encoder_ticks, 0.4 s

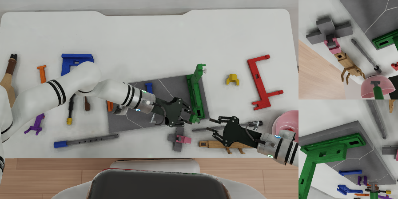R joints -22 105 -80 -88 95 83 70, 216 -179 162, 38 78 -49, -92 35 -17, 22. L joints -55 -101 157 56 26 46 -237, 243 -105 163, -23 -84 -49, 92 -35 17, 23. Camera 145 3 861, 22 1 -98, -2 -100 -2
1800,3245,1137,1042,3124,2997,2842,22,1419,902,3830,2683,2349,2567,-652,23

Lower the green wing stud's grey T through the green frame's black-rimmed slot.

1809,3176,1189,1080,3186,3052,2836,22,1363,930,3887,2776,2355,2434,-792,0
